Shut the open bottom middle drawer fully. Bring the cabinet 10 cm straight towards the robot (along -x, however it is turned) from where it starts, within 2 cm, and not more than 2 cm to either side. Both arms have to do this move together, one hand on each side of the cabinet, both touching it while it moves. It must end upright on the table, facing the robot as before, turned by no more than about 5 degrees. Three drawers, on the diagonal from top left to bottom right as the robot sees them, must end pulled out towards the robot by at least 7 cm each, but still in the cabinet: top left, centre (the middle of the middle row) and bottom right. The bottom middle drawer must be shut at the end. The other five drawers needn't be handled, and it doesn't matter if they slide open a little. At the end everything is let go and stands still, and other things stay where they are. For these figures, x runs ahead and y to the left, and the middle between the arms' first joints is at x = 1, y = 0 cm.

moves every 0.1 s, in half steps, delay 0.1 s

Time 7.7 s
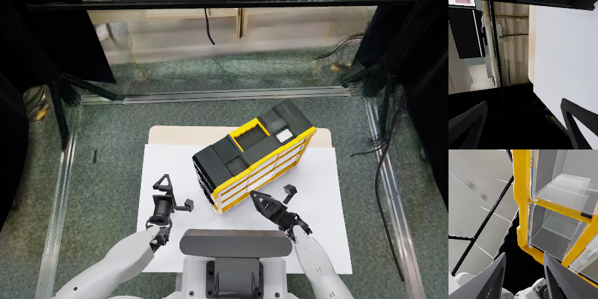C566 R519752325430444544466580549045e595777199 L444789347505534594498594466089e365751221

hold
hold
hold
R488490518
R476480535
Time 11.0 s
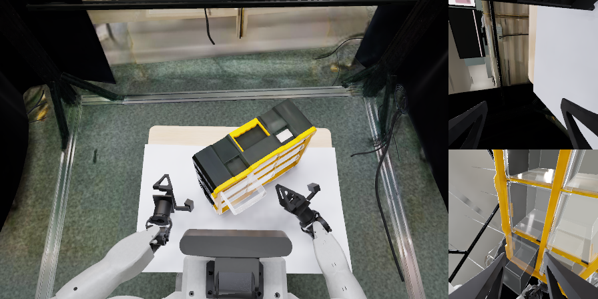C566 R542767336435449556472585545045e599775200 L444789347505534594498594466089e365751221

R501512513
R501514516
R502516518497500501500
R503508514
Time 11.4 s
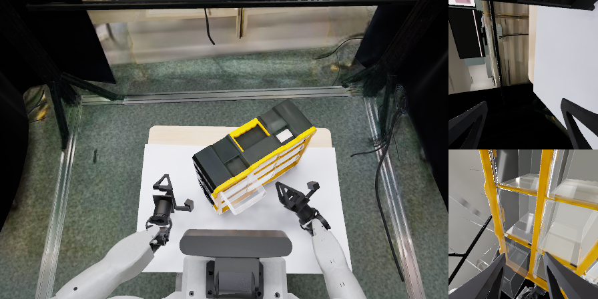C566 R543771339435450557472585544045e598777203 L444789347505534594498594466089e365751221

R500508510
R500510510499500502500e485508507
R499510512e485508507
R499508509
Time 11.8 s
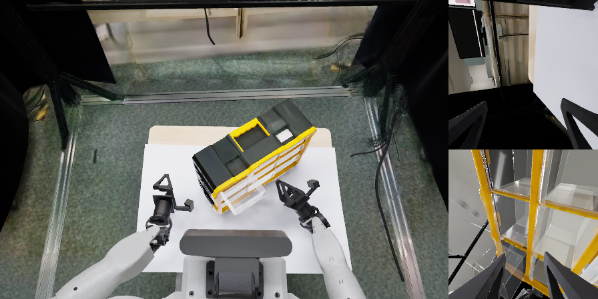C566 R543773341436450558472586543045e597778205 L444789347505534594498594466089e365751221

R498504506
hold
hold
hold
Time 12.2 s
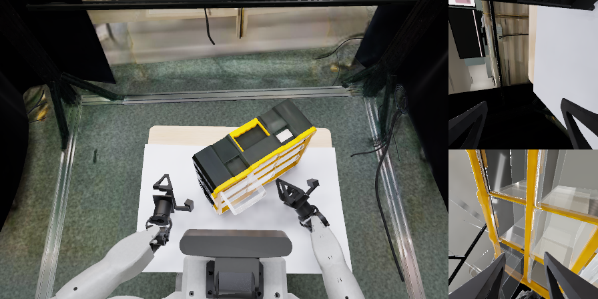C566 R544773343436450559472586544045e596779206 L444789347505534594498594466089e365751221

hold
R487490515
R475482534
R470474545
R472470544
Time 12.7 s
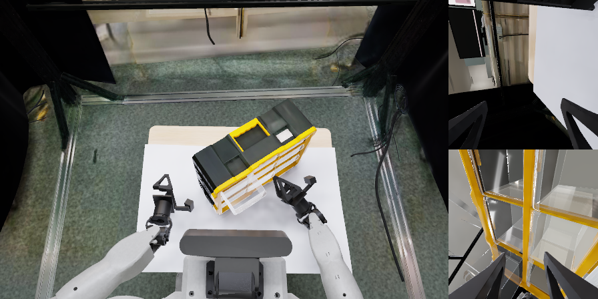C566 R540772346436450558472586543045e594780209 L444789347505534594498594466089e365751221

R484472528
R491476516
R495476507
R496474502
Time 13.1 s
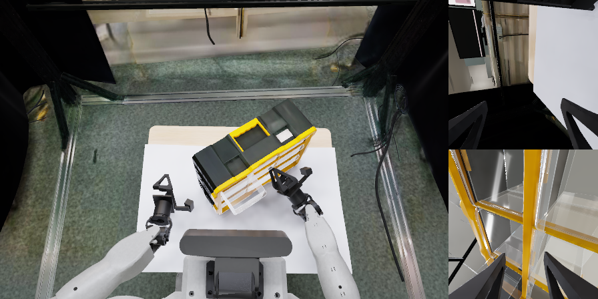C566 R537768352436450558472586544045e592782214 L444789347505534594498594466089e365751221

R513482477
R532492454
R544496433
R544496428
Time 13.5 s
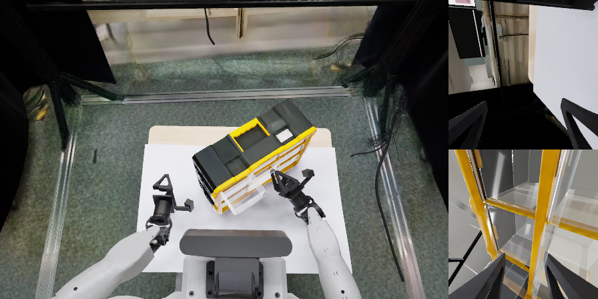C566 R539766347436450559473586543045e593781210 L444789347505534594498594466089e365751221

R528496456
R527496458
R534496450
R528514459
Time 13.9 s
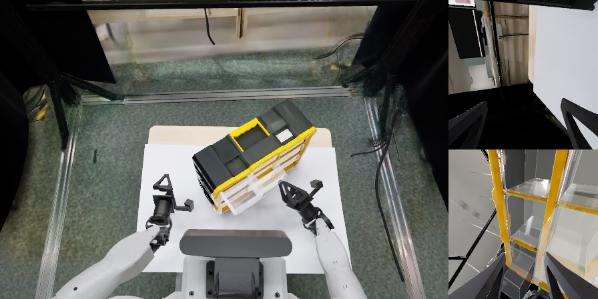C566 R546766338436451559473586542045e598776201 L444789347505534594498594466089e365751221

R519538476
R527548506489500495500
R545552519477500487500
R552548523475500483492
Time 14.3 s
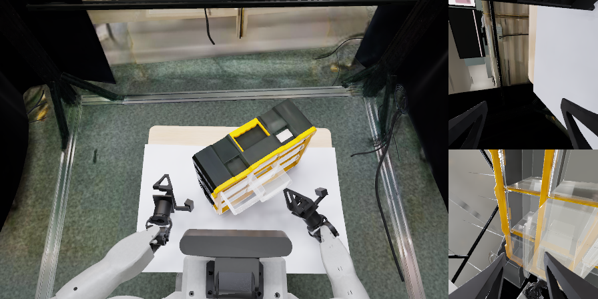C566 R550772334435453560473588539045e601773197 L444789347505534594498594466089e365751221

R555546530476500481492
R535540519480500486500
R523536530479500488496
R522540546472500484495
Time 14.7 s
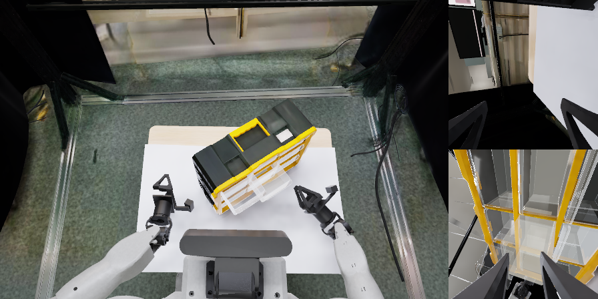C566 R560781340431471567484596524036e608770199 L444789347505534594498594466089e365751221

R514522536483500489500e537486530
R510512538490500490500e538486536
R511518544485500487500
R512522547485502487500
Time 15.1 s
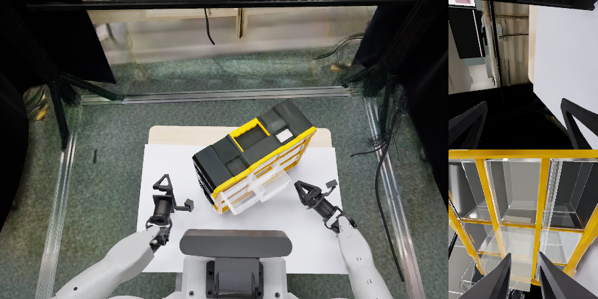C566 R561788347429487569492599510032e613769204 L444789347505534594498594466089e365751221

R506508533490502493500
R502510526492500494492e521492526
R501510523492500494492e524490526
R507512522493500493500
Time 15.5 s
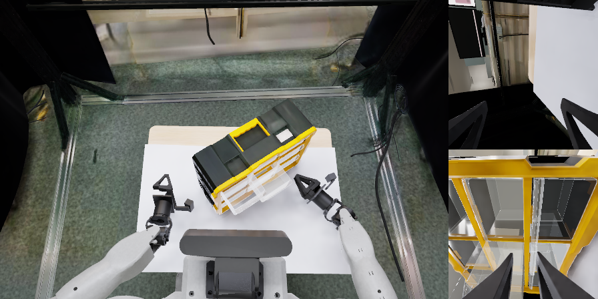C566 R561791352428496569496600502025e615769210 L444789347505534594498594466089e365751221

R511502522496502495500
R506504519495502497500
R506506516495502497500
R506506516495502497500
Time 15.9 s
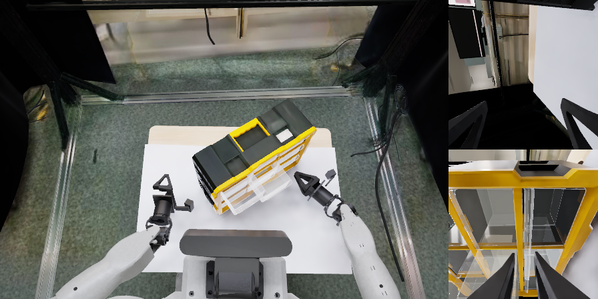C566 R562792356428501570500600498023e617768213 L444789347505534594498594466089e365751221

R504506515495500497500e513494516
R503502509e511494512
R505500506
R505500503
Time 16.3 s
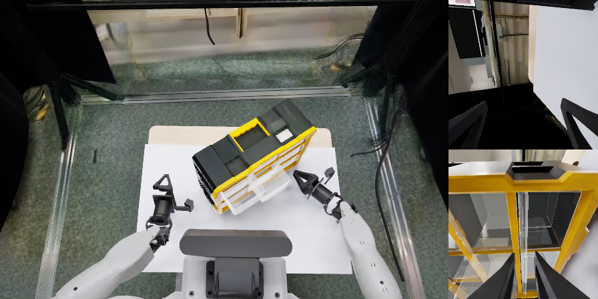C566 R562794358428504569501600495023e618768216 L444789347505534594498594466089e365751221

R503502502
hold
hold
R497498522500502500500
R491496542499504497500
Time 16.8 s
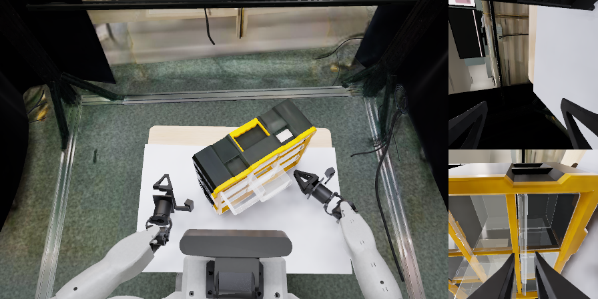C566 R562794358428505569502600495023e618768216 L444789347505534594498594466089e365751221

R490490546
R484488538 Le520518475
R479496527 Le526522469
R482502526 L505506493
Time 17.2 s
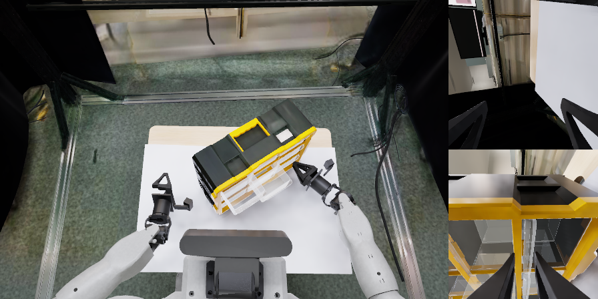C566 R561793366429506571504600496023e617770222 L442788349504533594498595467089e366752220

R490500515501500503477 L506512492
R495496507502500501477
R497498501502500501490 L494492505e520518477
R496498499502500501490 L498496503e519516479
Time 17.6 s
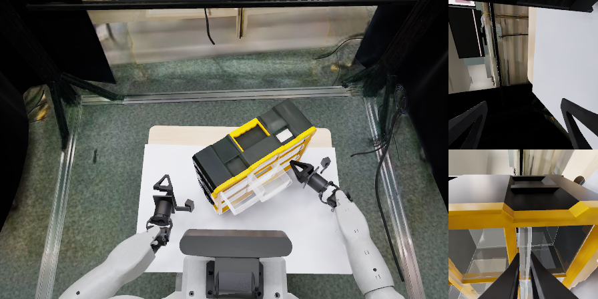C566 R559794369429507570504600494012e615771225 L443789348505534594498594466089e368754218

R498498499502500501490 L503506495
R498496499 L503506495
R513498475 L496498502
R528500452 L497496505
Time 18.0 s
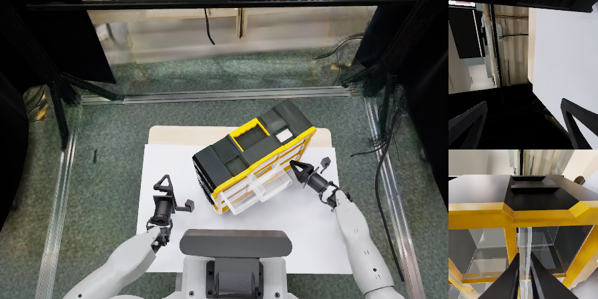C566 R559794368429506571504600495012e615771224 L444790347505534594499594466089e370756216

R541502436
R541502429 Le524518475
R527502453 Le529522472
R526504455 L503504495
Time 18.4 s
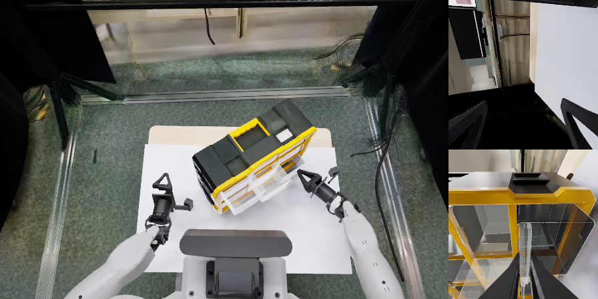C566 R566794358430505571503600496012e619767215 L443788349504533594498594467089e371757214

R532502449 L505506493
R523502460497498501526 L494498501
R509502480497498501526 L492496504e513508487
R501498498498500499521 L498498503e513510487
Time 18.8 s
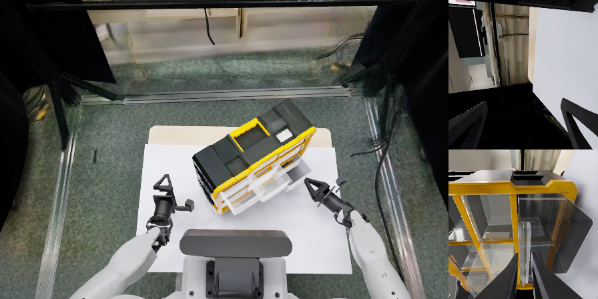C566 R571794350430505571502600495024e623762208 L444789348505534594499594466089e374758212

hold
hold
hold
hold
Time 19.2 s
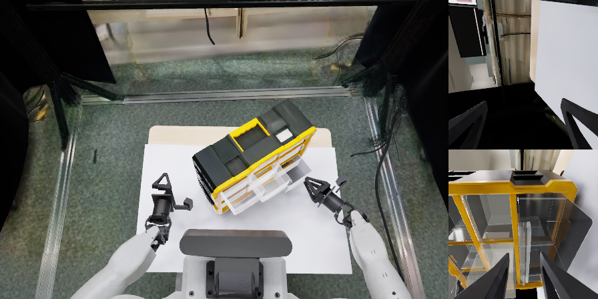C566 R571794350430505571502600495036e623762208 L443789348504533594499594467089e374759211

hold
hold
R517502485
R536502472
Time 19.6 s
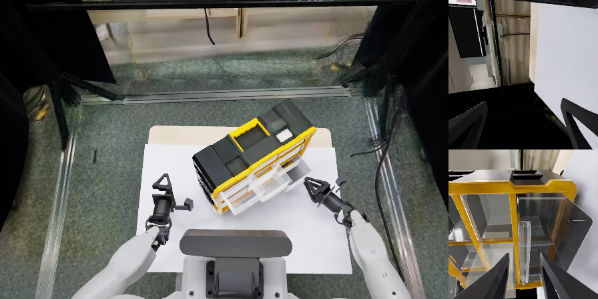C566 R571794350430506571503600495036e623761207 L443789348505534594499594466089e375759211

R533494477509498487500
R515490486517494475500 Le519512484
R507480497520494470500 L507506497492504487500e519512479
R508474503522494471500 L516514494482508473500
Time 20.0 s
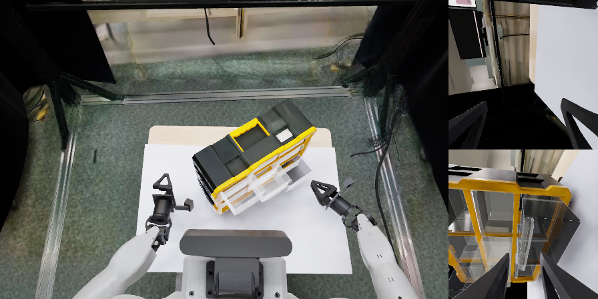C566 R576792347429508570513599502036e627757205 L444789348506534594499594466089e376760210

R511474502522496471500 L520516492477512470500
R511478502520496470500 L515508496480510472500
R506482502522494471500 L515506496480510472500
R505482506522494471500 L518510495480510472500
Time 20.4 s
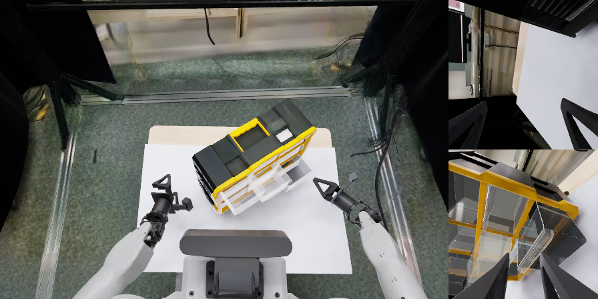C566 R578787348429512570533593518036e631754206 L447793347521546587516586451089e377761208

R505484513522496471500 L515512496480510472500
R504484515522494471500 L517512497479512471500
R503486517522494471505 L514514497480510472500
R504486519522494471505 L513512499480510472500
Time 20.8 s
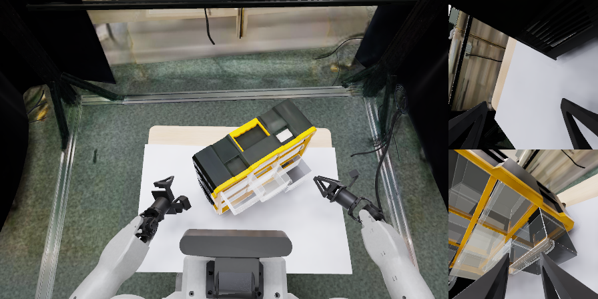C566 R580785350430516569551580532037e634750208 L452795345538552576528572437089e378761208

R501486520522494471500 L516512499480510472500
R501490520523496470500 L512508503480510472500
R501490523523496470500 L512506503481510470500
R500490522522494471500 L512506503481510470500
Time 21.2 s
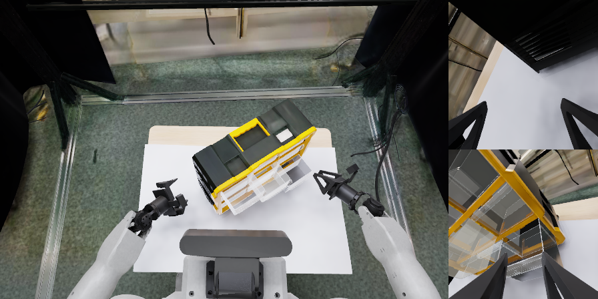C566 R580783354431520570564562546040e637748212 L455798343555553564536553424089e379763210

R502490526522494471500 L513510502480510472500
R504490529523494470500 L514508505482510473500
R504492529523496470500 L513506506483508472500
R504492529522496471500 L514508505481508470500
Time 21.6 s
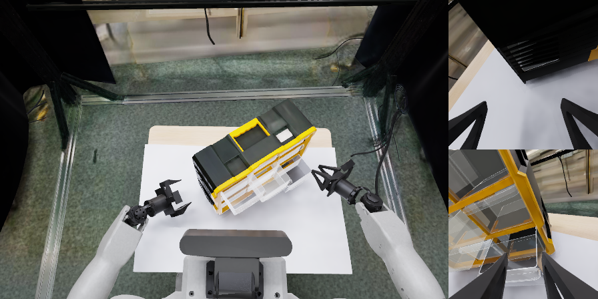C566 R579782358433524570573539557040e640746216 L459801342571549551540533414089e382766212

R502492518513498485500 L507504505490506483500
R502492518513498485505 L503502507492504487500
R503498517515496481505 L508502503490506483500
R504496519515496481500 L509502504489506480500
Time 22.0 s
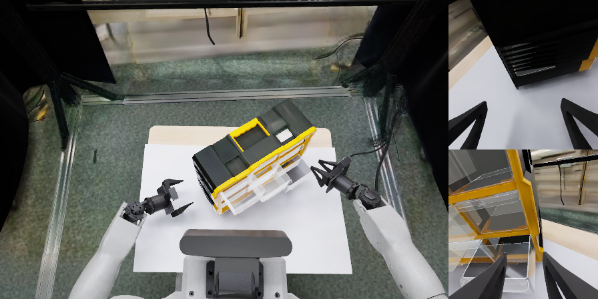C566 R579782361434525571575523562043e641746219 L461802342579543543540518410089e384768215

R505492521514498483500 L505506506490506483500
R505494521512498482500 L509504501490506483500
R503496517512496482500 L507502505490506483500
R504496515512498486500 L504500505492504487500
